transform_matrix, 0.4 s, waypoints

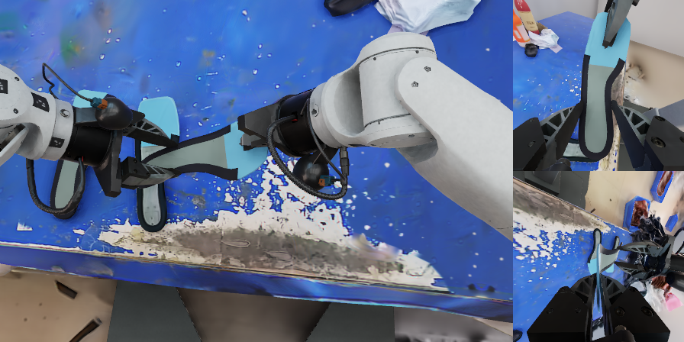R 369 22 245, 6 61 -79, -21 78 59, 5. L 359 126 201, 7 -75 -66, -96 -24 17, 50. Camera 110 -10 927, 31 2 -95, 6 -100 0
right matrix: -0.977 -0.205 0.062 0.369 -0.125 0.779 0.615 0.022 -0.175 0.593 -0.786 0.245; gripper: 0.005
left matrix: 0.283 -0.957 0.068 0.359 -0.623 -0.237 -0.746 0.126 0.730 0.168 -0.663 0.201; gripper: 0.050

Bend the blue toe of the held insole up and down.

right matrix: -0.973 -0.217 0.072 0.369 -0.153 0.851 0.503 0.027 -0.171 0.479 -0.861 0.243; gripper: 0.000
left matrix: 0.296 -0.953 0.060 0.360 -0.716 -0.263 -0.646 0.124 0.632 0.148 -0.761 0.205; gripper: 0.006
